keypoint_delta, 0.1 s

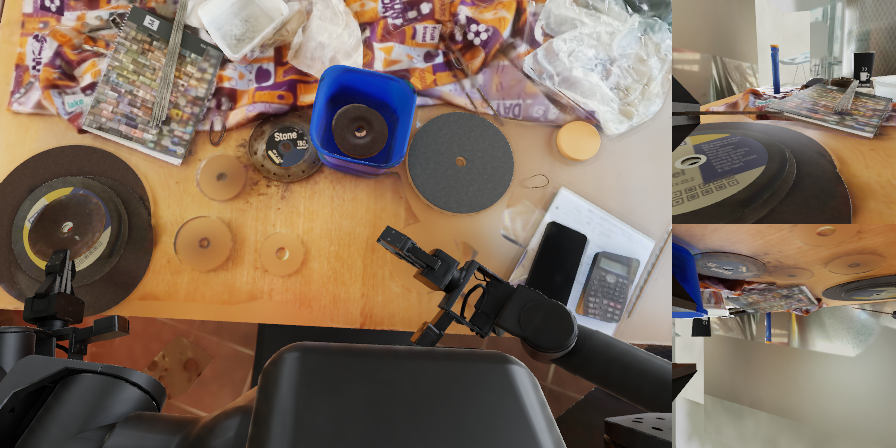R 91 699 97, -82 0 57, 0 -100 0, 39. L -512 758 65, -15 25 96, 5 97 -25, 3. Camera 849, 0 99 17, 100 0 0

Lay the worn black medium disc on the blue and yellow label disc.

R500500500500505500500496500 L463528505495495500496504498
